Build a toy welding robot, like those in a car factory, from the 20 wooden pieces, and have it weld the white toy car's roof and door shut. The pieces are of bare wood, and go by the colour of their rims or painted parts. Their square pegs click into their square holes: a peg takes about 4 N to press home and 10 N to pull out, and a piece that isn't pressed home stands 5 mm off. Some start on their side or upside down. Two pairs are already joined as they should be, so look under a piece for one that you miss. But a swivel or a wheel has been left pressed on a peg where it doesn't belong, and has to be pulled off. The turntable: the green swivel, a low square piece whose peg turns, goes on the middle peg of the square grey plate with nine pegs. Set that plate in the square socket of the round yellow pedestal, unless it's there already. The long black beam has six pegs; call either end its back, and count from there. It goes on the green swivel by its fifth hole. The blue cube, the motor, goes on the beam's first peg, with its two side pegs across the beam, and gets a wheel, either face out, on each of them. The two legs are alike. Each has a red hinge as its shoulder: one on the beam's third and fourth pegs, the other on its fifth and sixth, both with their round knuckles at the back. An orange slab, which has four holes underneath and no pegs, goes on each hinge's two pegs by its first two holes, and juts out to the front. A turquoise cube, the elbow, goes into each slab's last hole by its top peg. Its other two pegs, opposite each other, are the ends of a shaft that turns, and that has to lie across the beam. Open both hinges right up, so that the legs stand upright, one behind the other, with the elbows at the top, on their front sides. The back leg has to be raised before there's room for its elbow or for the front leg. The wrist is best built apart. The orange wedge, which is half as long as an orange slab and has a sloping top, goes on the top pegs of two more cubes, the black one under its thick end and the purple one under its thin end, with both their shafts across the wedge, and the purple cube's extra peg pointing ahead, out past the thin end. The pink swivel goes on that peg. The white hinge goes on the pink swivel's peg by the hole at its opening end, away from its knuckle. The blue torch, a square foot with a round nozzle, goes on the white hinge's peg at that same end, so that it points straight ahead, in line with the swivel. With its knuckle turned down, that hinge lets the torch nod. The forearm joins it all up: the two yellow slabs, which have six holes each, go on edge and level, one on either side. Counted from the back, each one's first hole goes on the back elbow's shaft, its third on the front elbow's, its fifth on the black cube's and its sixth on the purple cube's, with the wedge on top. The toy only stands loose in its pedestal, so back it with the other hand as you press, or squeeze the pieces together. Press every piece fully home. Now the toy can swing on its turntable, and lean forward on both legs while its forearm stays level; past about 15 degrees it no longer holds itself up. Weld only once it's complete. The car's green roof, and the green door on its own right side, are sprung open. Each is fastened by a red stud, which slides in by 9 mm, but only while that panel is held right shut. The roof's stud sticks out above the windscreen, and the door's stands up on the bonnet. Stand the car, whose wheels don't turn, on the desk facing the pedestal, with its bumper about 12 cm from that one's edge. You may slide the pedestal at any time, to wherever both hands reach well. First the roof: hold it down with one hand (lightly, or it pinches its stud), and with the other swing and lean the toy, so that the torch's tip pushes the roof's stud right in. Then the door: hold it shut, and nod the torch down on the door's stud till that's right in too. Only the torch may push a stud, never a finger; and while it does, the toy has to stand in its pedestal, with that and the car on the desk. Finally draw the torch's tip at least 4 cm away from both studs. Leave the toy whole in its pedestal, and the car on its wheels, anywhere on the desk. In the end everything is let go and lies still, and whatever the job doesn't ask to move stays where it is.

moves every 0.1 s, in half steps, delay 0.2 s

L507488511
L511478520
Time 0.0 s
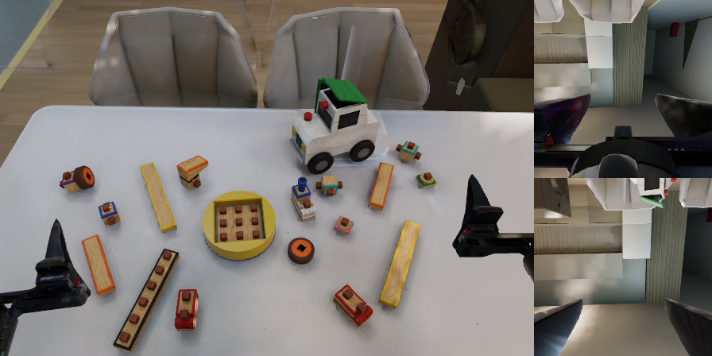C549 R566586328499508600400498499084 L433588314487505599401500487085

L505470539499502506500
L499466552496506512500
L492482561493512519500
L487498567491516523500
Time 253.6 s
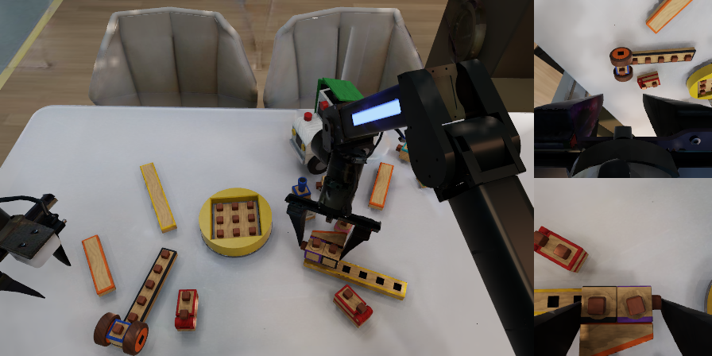C549 R523665349481589457408499540074 L421635320546587480538501593051

hold
hold
R502502502
R501504504500500498490
R501504504
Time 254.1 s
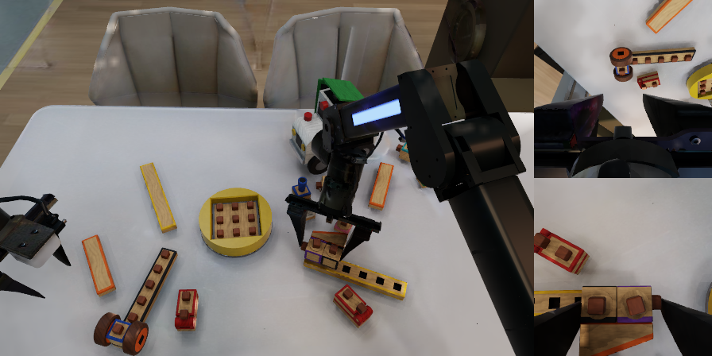C549 R523665349481588457408500540074 L421635320546587480538501593051

R500504502
R502504500
R502504502
R502506502
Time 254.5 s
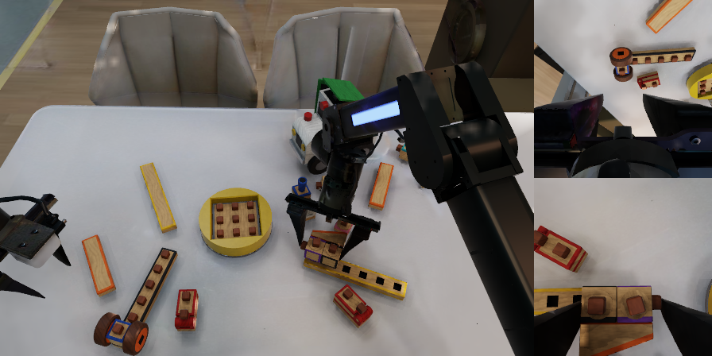C549 R523666350481588457408500540074 L421635320546587480538501593051

R502506502
R504506503502498498490
R504506503
R501510504
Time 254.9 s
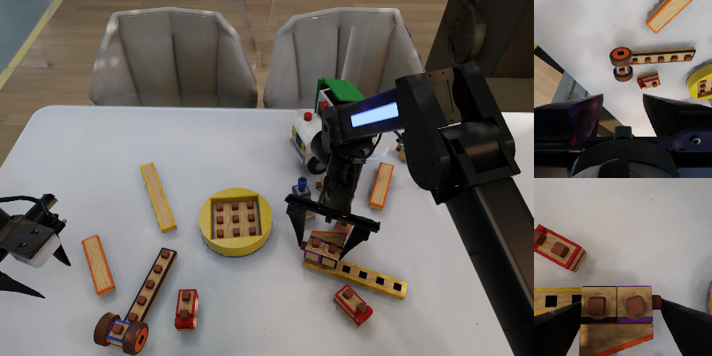C549 R523667350481588457408500540074 L421635320546587480538501593051

R503512504
R503512504
R503512504
R503512504504498499490
R503512504504498499490
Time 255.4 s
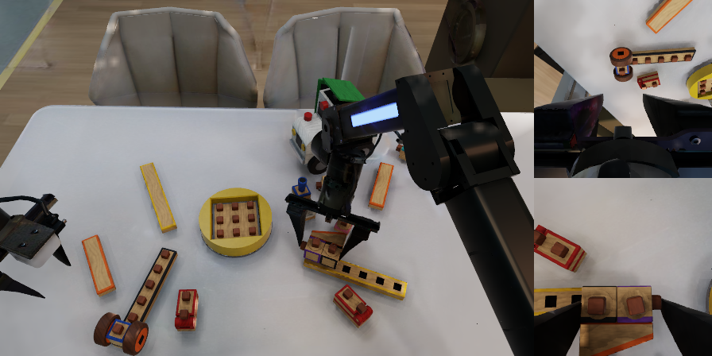C549 R523667350481588456409500541074 L421635320546587480538501593051

R503512504
R504512503504498497490
R504510503
R504510503
R504510503
R504510503
R504510503
R504510503
R504510503
R501506504
R501502504502500498490
hold
R502502500
hold
R504502501
R504502499
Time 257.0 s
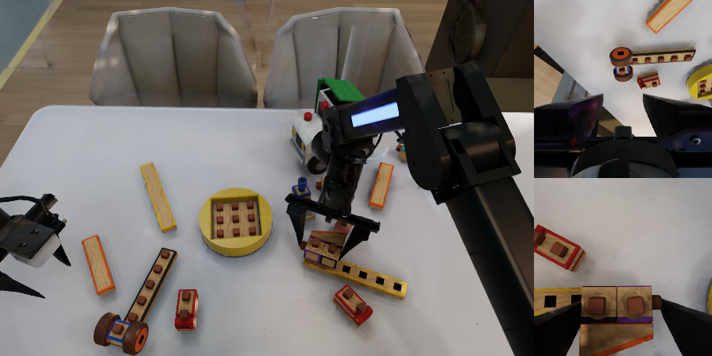C549 R523667350480588457409500541074 L421635320546587480538501593051

R506502499
R506504499
R506504499
R506506499
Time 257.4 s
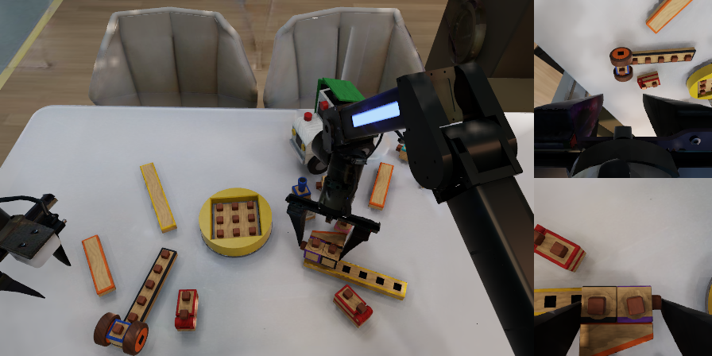C549 R523667350480588457409499541074 L421635320546587480538501593051

R506506501
R504508501
R502510500
R502510500
R504508501
R504508501
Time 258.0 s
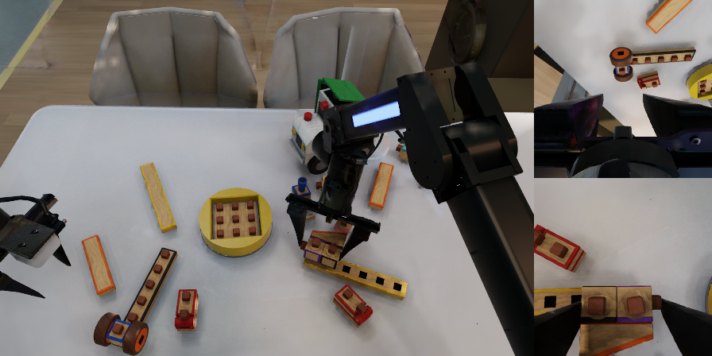C549 R523667350480588457409499541074 L421635320546587480538501593051

R504508501
R504508501
R504508501
R504508501
R504508501
R504508501
R504508501
R504508501
R504508501
R504508501
R502502500
R500494500500500500490
R502494498
R504494497
R504494499
R504494499
R502494500
R502494500
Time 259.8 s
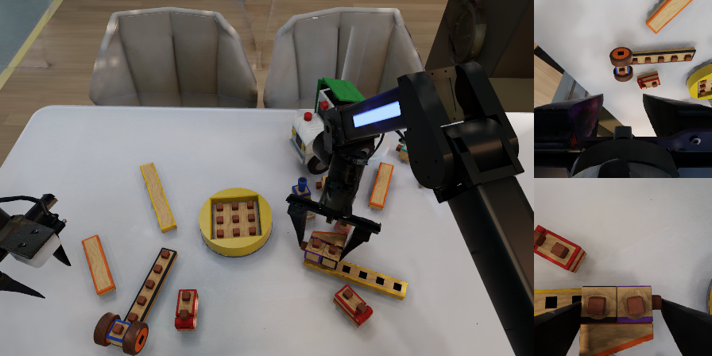C549 R523667350480588457409499541074 L421635320546587480538501593051

R502494500
R502494500
R502494500
R502494500
R500496500
R500496500
R500496500
R500496500
R498496500
R498496500
R496496499
R496496499
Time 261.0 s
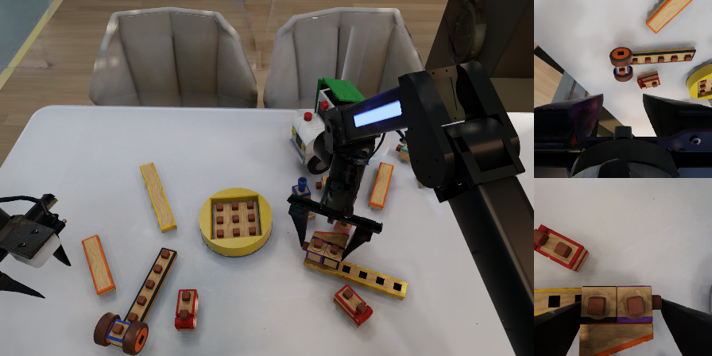C549 R524666349481588457409500541074 L421635320546587480538501593051

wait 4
R496500497
R496502497
R496502497
R496502501
R496504501
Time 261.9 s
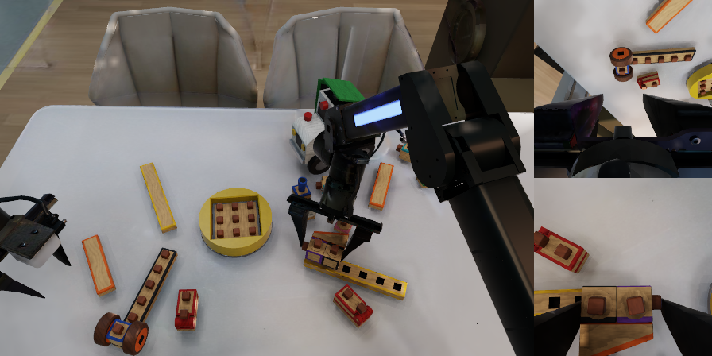C549 R524666349480588457409500541074 L421635320546587480538501593051

R496504503
R496504503
R496504503
R498506500
R499508496
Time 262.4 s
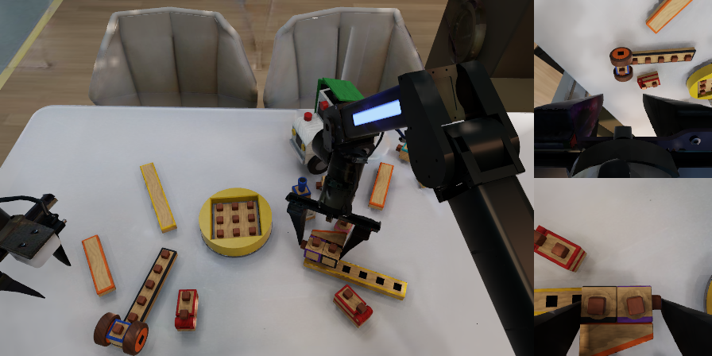C549 R523666350480588458409499541074 L421635320546587480538501593051

R501508496
R501508496
R503508496
R504506499502500498490
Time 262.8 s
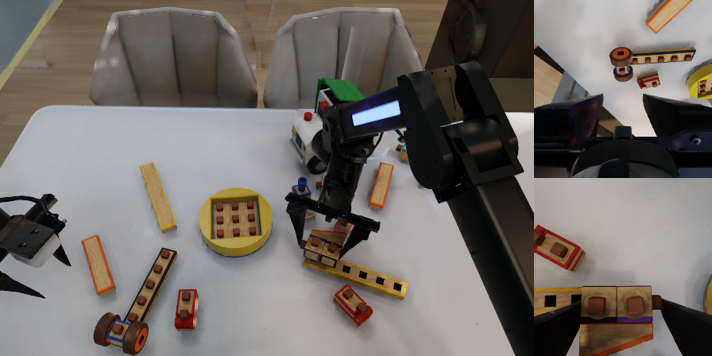C549 R523666350480588458409499541074 L421635320546587480538501593051

R502506500
R502506502
R502508502
R502510502
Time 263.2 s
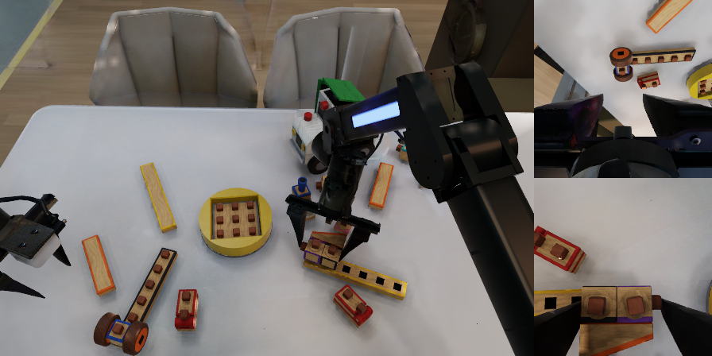C549 R523667349480588457409499541074 L421635320546587480538501593051

R502510502
R501510504
R501510504
R502508502
R502508502
R502510502
R502508502
R502508502
R502508502
R502508502
R502508502
R502508502
R502508502
R498498502500500500490
R496488499
R498486500
R500482502500496502490
R500486502
R498490500
R498490498
R498490498
R500490498
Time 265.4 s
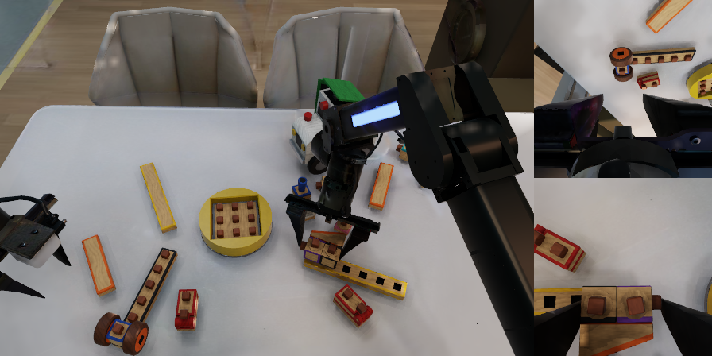C549 R523666350480588458408499540074 L421635320546587480538501593051

R500490498
R500490498
R500492500
R500494502
R500496502
hold
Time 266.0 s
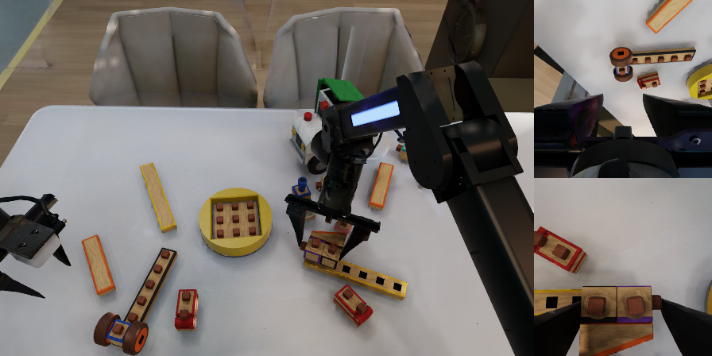C549 R523666349481588457408499540074 L421635320546587480538501593051

hold
R502500502
R506504503
R504504503
R502504502
hold
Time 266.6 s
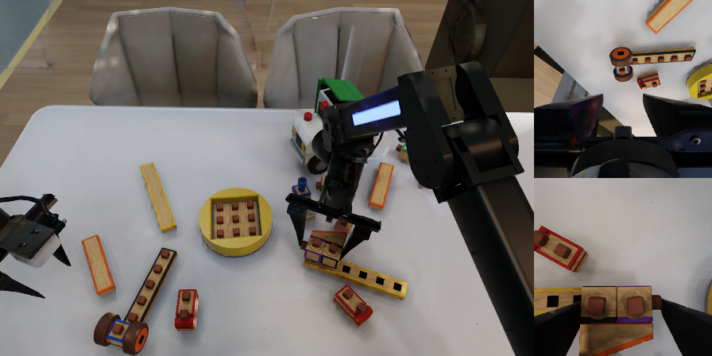C549 R523666350480588457408499540074 L421635320546587480538501593051

R500504498
R501504496
R500504498
R500504498
R500504498
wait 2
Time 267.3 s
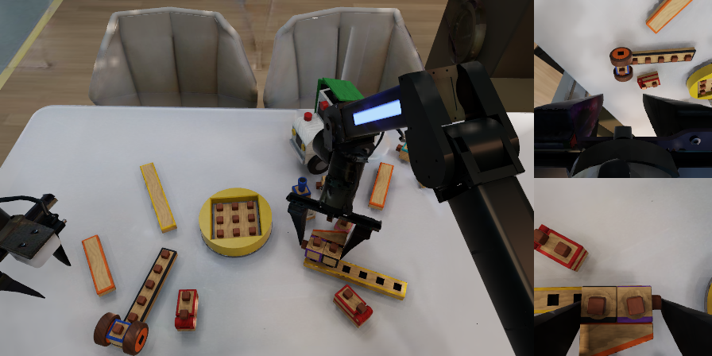C549 R523666350480588457408499540074 L421635320546587480538501593051

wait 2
R500504498
R500508498
R500506498
hold
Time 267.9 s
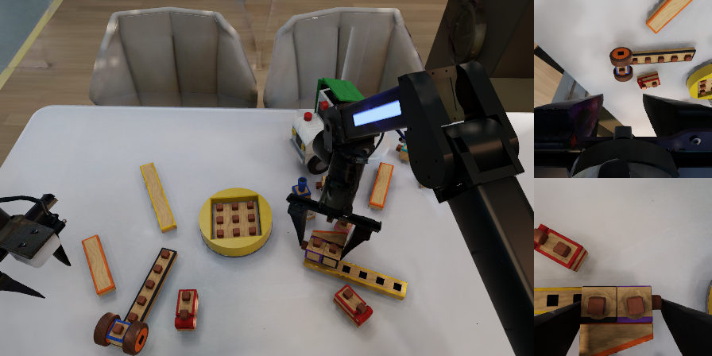C549 R523666350480588457408499540074 L421635320546587480538501593051

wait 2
R500502502
R500504502
R502504502
R502506502
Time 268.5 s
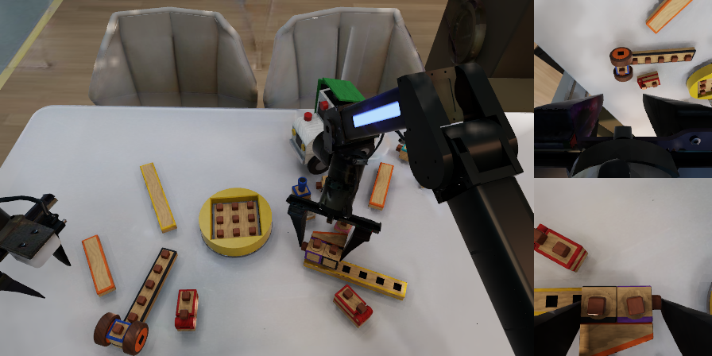C549 R523667350480588457408499540074 L421635320546587480538501593051

R501506504502502498490
R501504506
R501504506
R501506506
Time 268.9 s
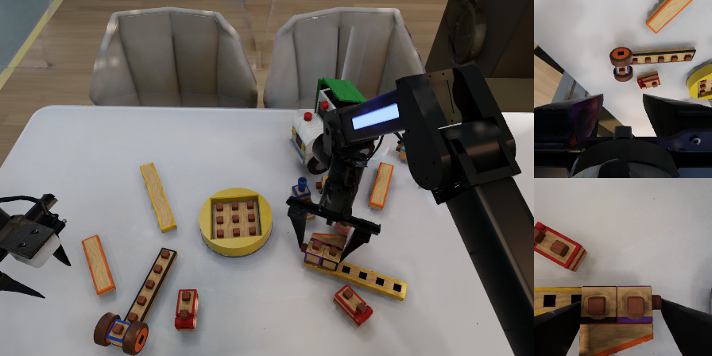C549 R523668349480588457408499539074 L421635320546587480538501593051

R501506506
R501504506
R501504506
R501504506
R501504506
R501504504
R501504504
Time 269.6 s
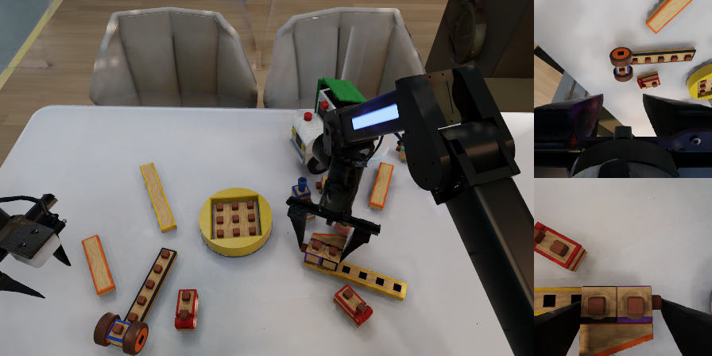C549 R523668349480588457408499540074 L421635320546587480538501593051

R501504504
R501504504
R501502504
R501502504
R501502504
R501502504
R501502504
R502502502
R503510506504498499490
R503516508506498497490
R504522513508498497490
R504526515508498497490
R506526515509498495490
R506530517511498495490
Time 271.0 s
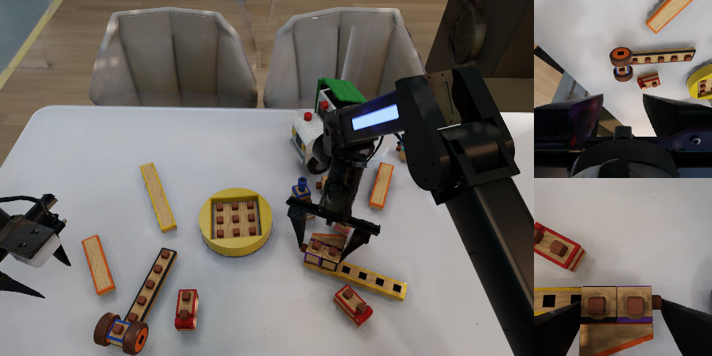C549 R523668349480588457409499541074 L421635320546587480538501593051

R508532519513498496490
R507534521513498496490
R507534521510496497490
R507534521506496499490
R507534521508496497490
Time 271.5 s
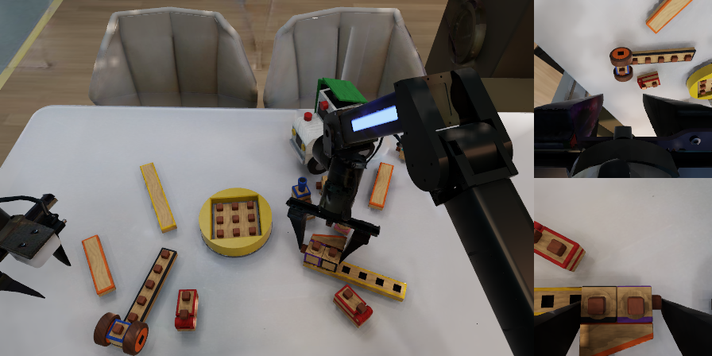C549 R523669350480588456409499541074 L421635320546587480538501593051

R506534519510496497490
R506534519521496493490
R506532519528498490490
R508530519524496489490
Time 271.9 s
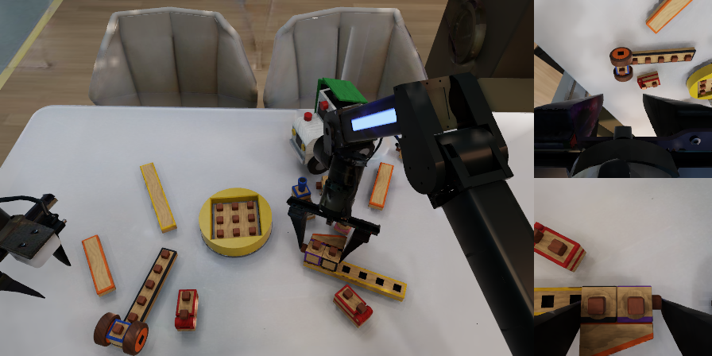C549 R523669350479586454409500541074 L421635320546587480538501593051

R507530521517496492490
R507528521515496494490
R507528521515496494490
R507528521515496494490
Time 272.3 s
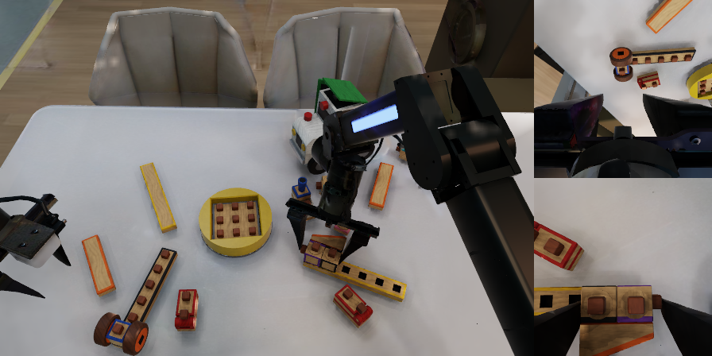C549 R523670350480589459409499541074 L421635320546587480538501593051

R507528521513496494490
R507528521513496494490
R508528519513496494490
R508528519515496494490
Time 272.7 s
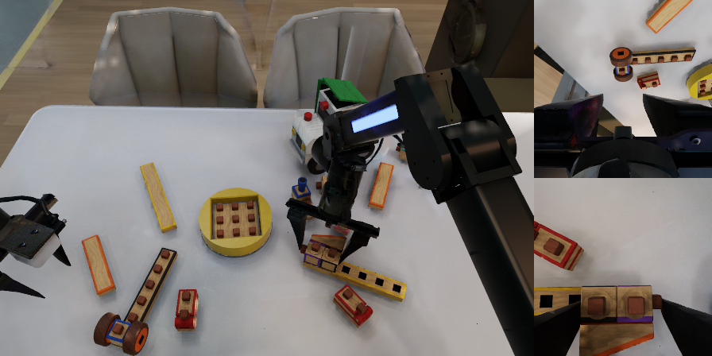C549 R523670350481589459409499541074 L421635320546587480538501593051

R507528521515496494490
R507528521513496494490
R507528521513496494490
R508528519513496494490
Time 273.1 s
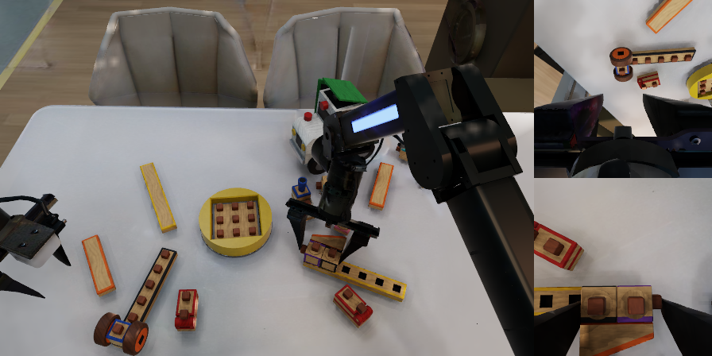C549 R523670350481589460409499541074 L421635320546587480538501593051

R508528519513496494490
R507528521513496494490
R506520515509496495490 L500498500
R505512509504496499490 L498496500
R501500504500496500490
R500488498496496501490
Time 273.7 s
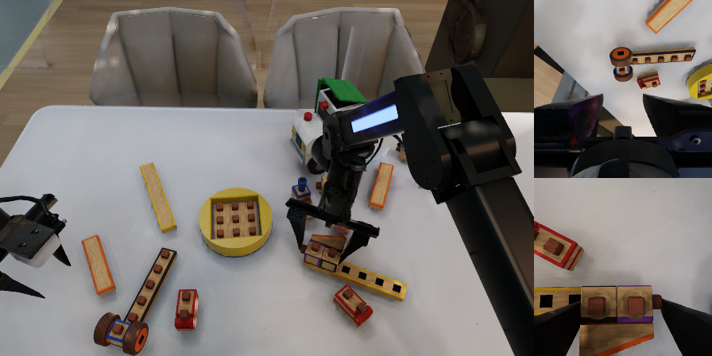C549 R523670350481589459409499541074 L421635320546587480538501593051

R501474496496496499490
R499460494496494499490
R492454485496484499490
R483448476494474501490
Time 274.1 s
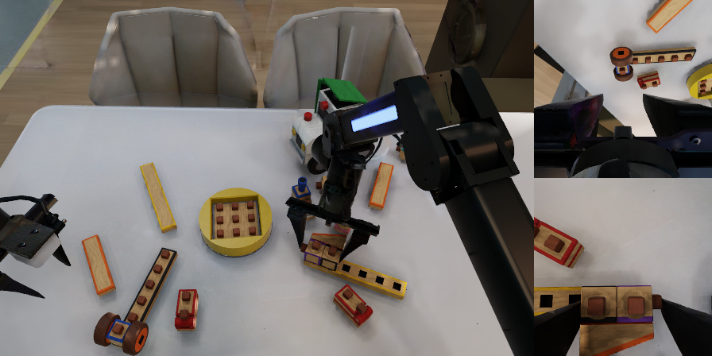C549 R523670350481589459409499541074 L421635320546587480538501593051

R475452462492468503490
R472456456490466503490
R474462456490466501490
R473464458490468501490
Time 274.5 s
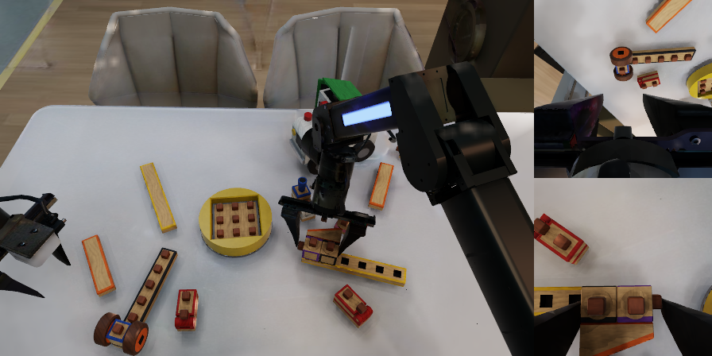C549 R521665350488591459404500527074 L421634320546587480538501592051

R473470458490468501490
R474476456490466501490
R476486456490466501490
R480494457488468500490
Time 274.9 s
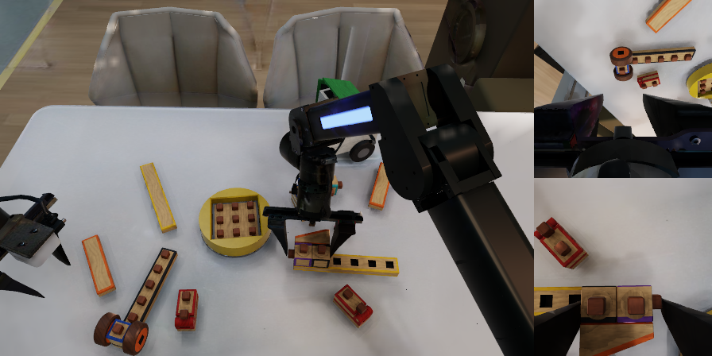C549 R517663346497591458400501508074 L421634320546587480538501592051

R489502464488476498490
R496502471488484498490
R499496476488492500490
R499494478488496500490
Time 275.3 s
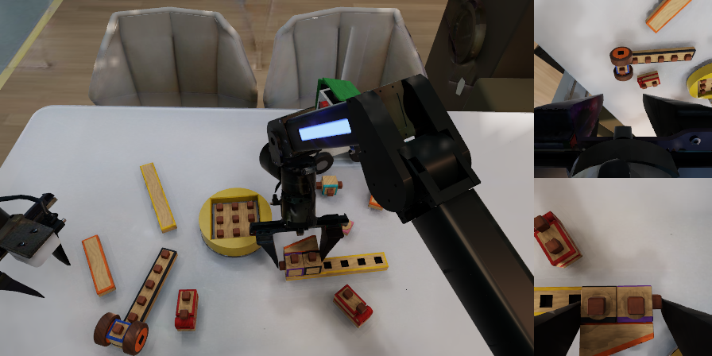C549 R513666343504591459400501492074 L421634320546587480538501592051

R499494478490496501490
R499496478490498501490
R499496478490498501490
R499496476488498500490
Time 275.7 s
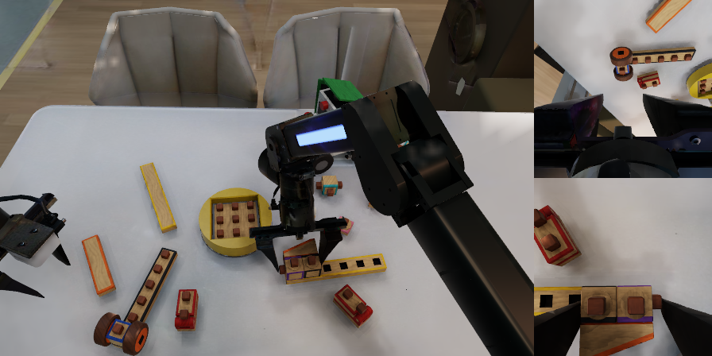C549 R513669343505591459401501489074 L421634320546587480538501592051

R499500478488498500490
R499500478490498501490
R501498476490498501490
R499498476490498501490
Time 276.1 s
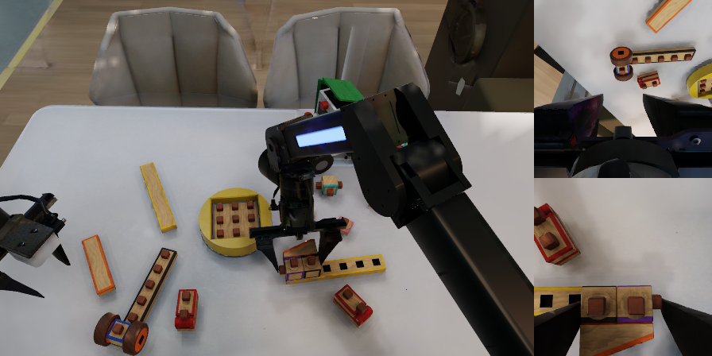C549 R513669343505591458401501489074 L421634320546587480538501592051

R499498476490498499490
R499498476490498499490
R499498476490498499490
R499498478492498499490
R499498478492498499490
R499498478492498499490
R499498478492498499490
R499498478492498499490
R499498478492498499490
R499498478492498499490
R499498478492498499490
R499498478492498499514
R499498478492498499510
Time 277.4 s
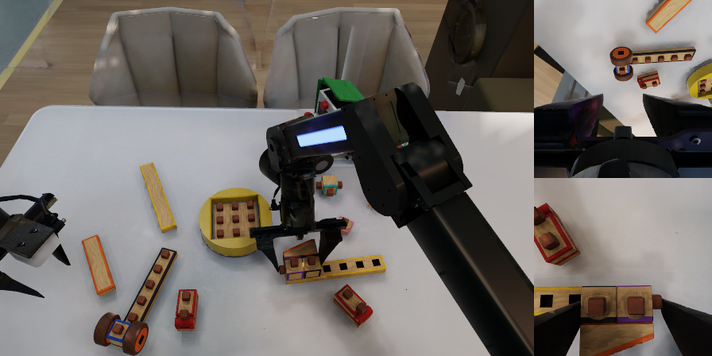C549 R513669343505591458401500490074 L421634320546587480538501592051

R499498478490498499508
R497488492494498501500
R498486500
R500490498
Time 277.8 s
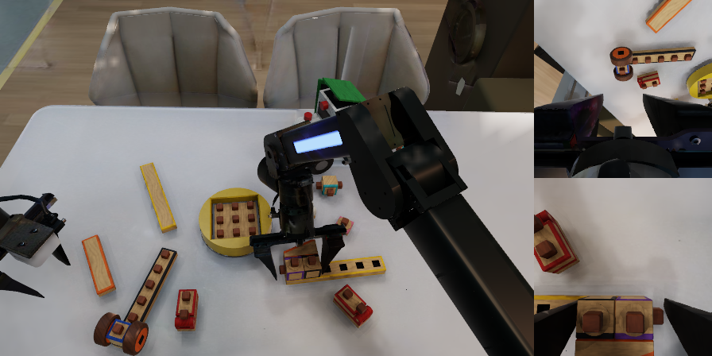C549 R514671340507589456401502488082 L421634320546587480538501592051

R499478508
R498464518
R498458528508498503500
R500458530514496504500
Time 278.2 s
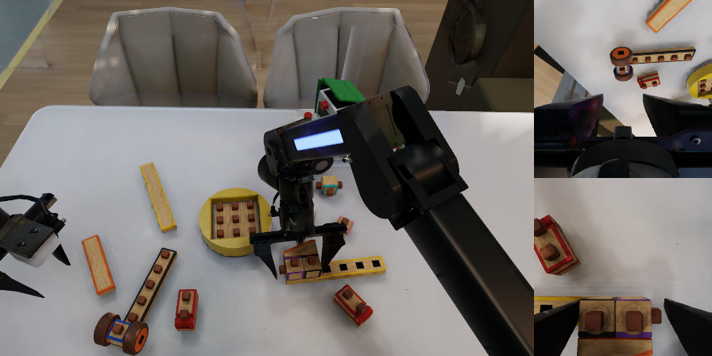C549 R513669341506589454401501488083 L421634320546587480538501592051

R505464539522494505500
R508472547530492504500
R511478556533492506494
R510482562533492506494
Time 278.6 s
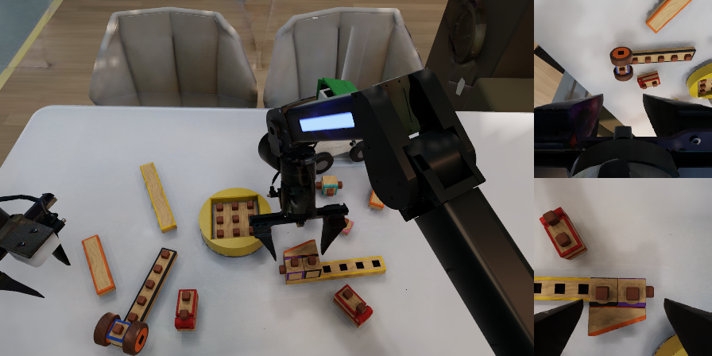C549 R513662345505592460401499487083 L421634320546587480538501592051

R512486564533492506489
R512488562533490506492
R510490564535490507488
R511492568535490507491
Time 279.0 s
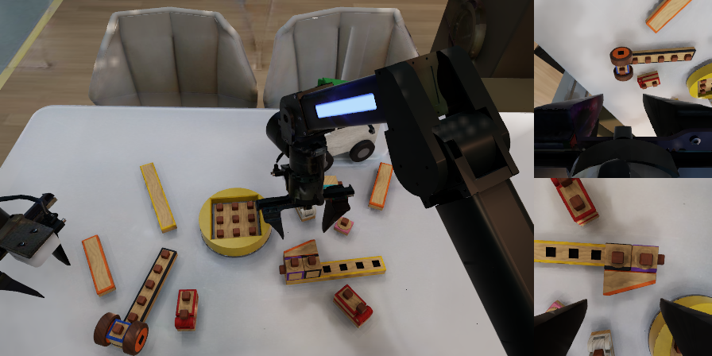C549 R516658356502598481402498482072 L421634320546587480538501592051

R511498570535492507491
R511500568535492507494
R509506568535490507500
R506510563535490507500
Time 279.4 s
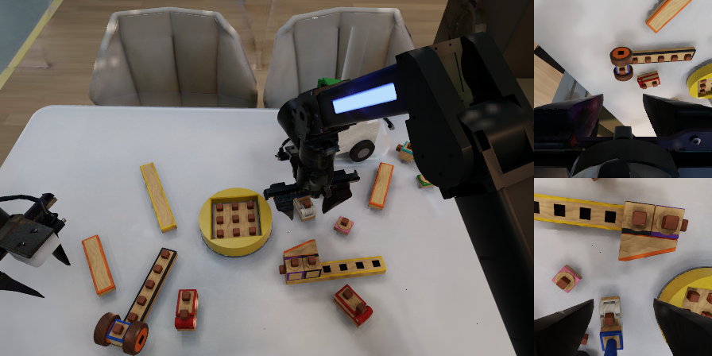C549 R518657366498600500403498476059 L421634320546587480538501592051

R502506547526494505500
R499508538522496505500
R497510534520496505500
R500514530518496502500
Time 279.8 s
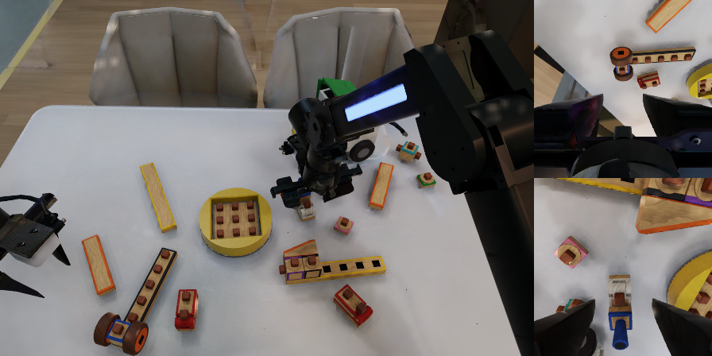C549 R520660373495599515404499472057 L421634320546587480538501592051

R499510524514498502500
R500512518508498501500
R500516514
R498518512
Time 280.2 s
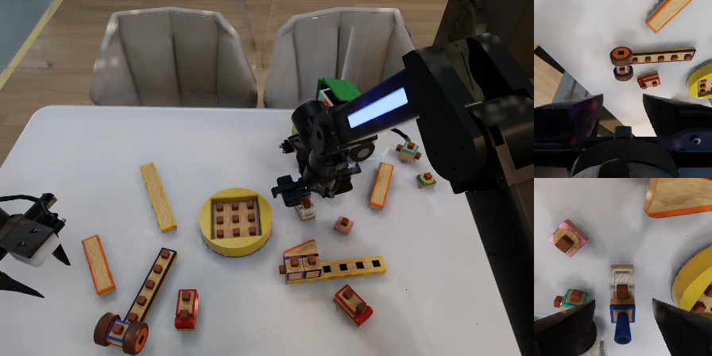C549 R520662378492597523405499470057 L421634320546587480538501592051

R496514514
R494514513
R496510514
R497506510
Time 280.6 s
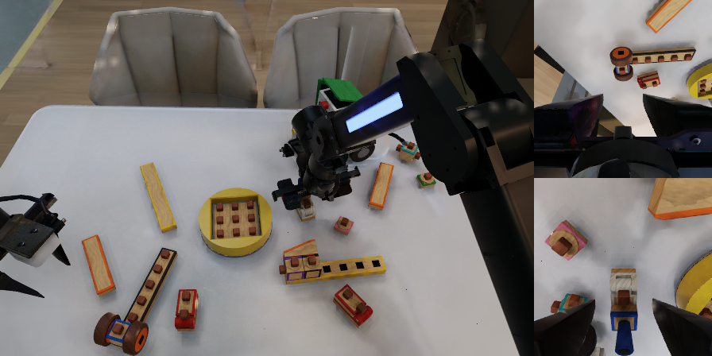C549 R520665378492597523405500470057 L421634320546587480538501592051

R497500510
R497500510
R499500510
R499500510
R499500506
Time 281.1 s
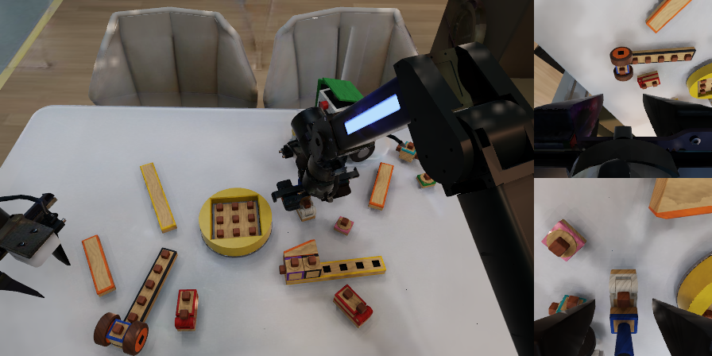C549 R520666379492597524405500470057 L421634320546587480538501592051

hold
hold
hold
hold
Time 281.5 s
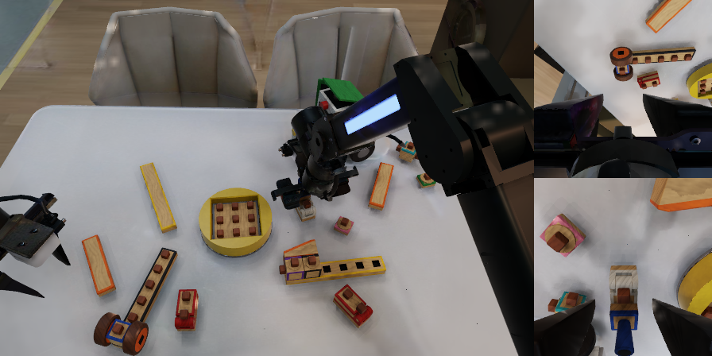C549 R519666380492596525405500470057 L421634320546587480538501592051

R499514504
R497528506
R499522504
R499516506
R497514510
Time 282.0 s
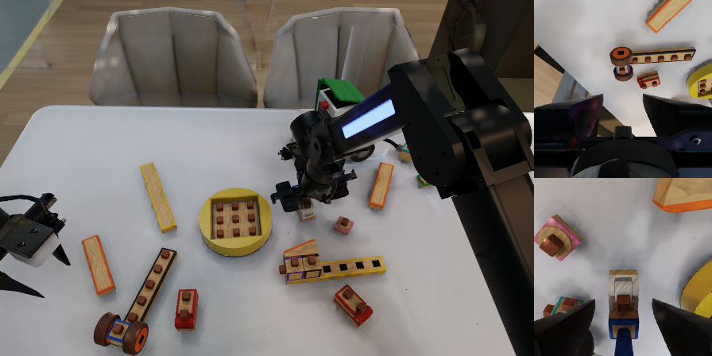C549 R519669380492597524405500469057 L421634320546587480538501592051

R497518508
R499516506
R499512508
R499512506
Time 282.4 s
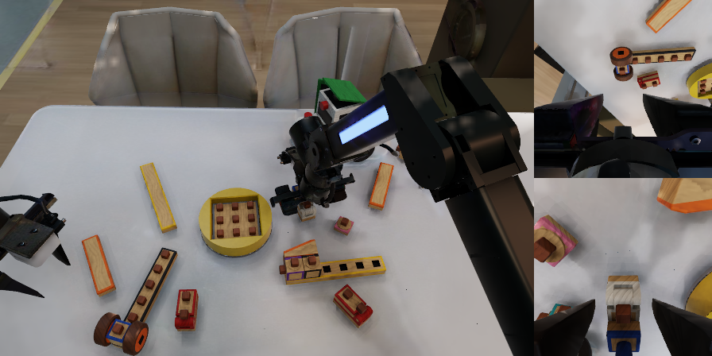C549 R519672381492597525405500469057 L421634320546587480538501592051

R499514506
R499510504
R499504504502500500460
R497500504502500500460
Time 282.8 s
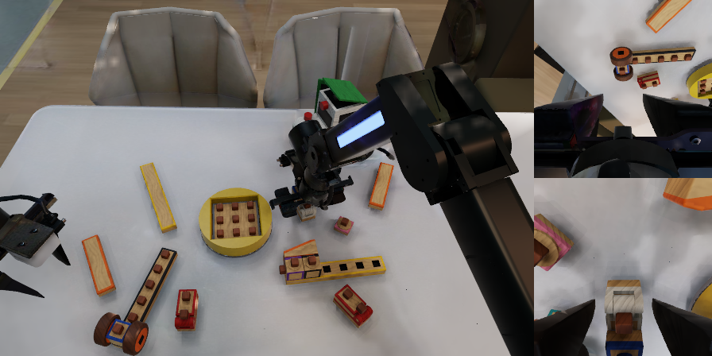C549 R519675381492597525405500469057 L421634320546587480538501592051

R500500502500500500460
R500500500500500500469
R500500500500500500469
R500500500500500500469
